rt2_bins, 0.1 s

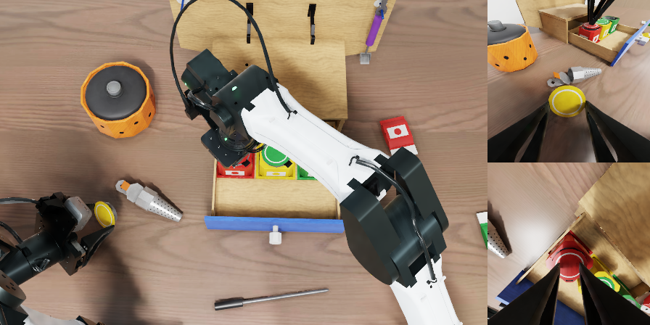R 351 68 83, 12 9 -99, 68 -73 2, 27. L 230 302 50, 60 -62 -50, -72 -70 0, 51. Camera 11 34 915, 35 2 -94, 1 -100 -2

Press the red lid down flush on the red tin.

0 128 128 128 128 128 128 182 128 128 128 128 128 128 123
